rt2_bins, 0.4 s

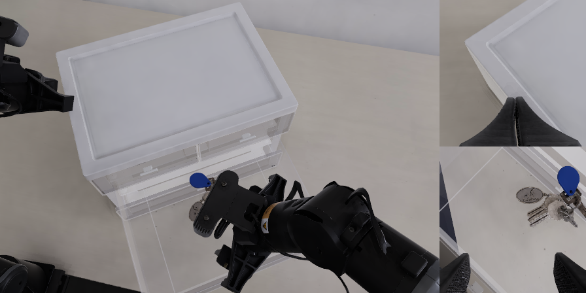R 136 -44 176, 9 41 -91, 97 -24 -1, 68. L 266 264 280, 63 -7 -77, -10 -99 1, 0. Camera 12 -49 708, 44 9 -89, 21 -98 0

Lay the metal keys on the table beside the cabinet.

0 151 136 111 130 130 153 79 129 128 127 128 129 128 255
